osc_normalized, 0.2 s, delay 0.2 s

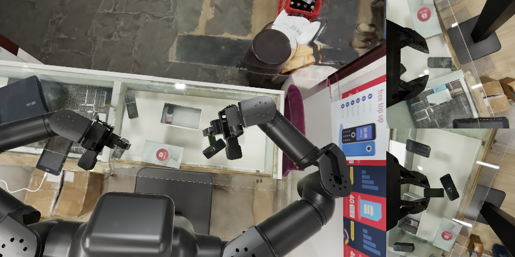R 347 -178 81, -6 19 -98, -29 94 20, 29. L 274 222 49, 0 0 -100, 37 93 0, 67. Camera 215 -100 1006, 15 0 -99, 10 -100 1

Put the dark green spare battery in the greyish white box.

[0.054, 0.088, -0.004, 0.032, 0.003, -0.048, 0.67, 0.002, -0.001, 0.000, -0.001, -0.003, -0.001, -0.43]
